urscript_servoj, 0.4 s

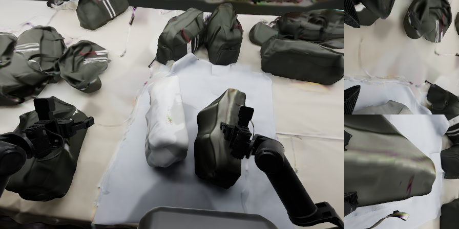R joints -18 -32 25 -111 -79 45 -66, 525 -205 232, 68 -11 -72, -15 -99 1, 45. L joints 26 55 34 -118 80 53 21, 451 475 301, 73 4 -69, 11 -99 5, 95. Camera 143 36 957, 49 6 -87, 11 -99 0
servoj([-0.3121, -0.5505, 0.4442, -1.9410, -1.3798, 0.7888, -1.1526]) # right
rq_move(133) # right
servoj([0.4560, 0.9599, 0.5963, -2.0619, 1.3940, 0.9231, 0.3695]) # left
rq_move(0) # left

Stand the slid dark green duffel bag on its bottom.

servoj([-0.3081, -0.5411, 0.4564, -1.9280, -1.3541, 0.7678, -1.1295]) # right
rq_move(254) # right
servoj([0.6919, 0.9563, 0.8659, -1.9009, 1.1506, 0.8960, -0.0545]) # left
rq_move(1) # left
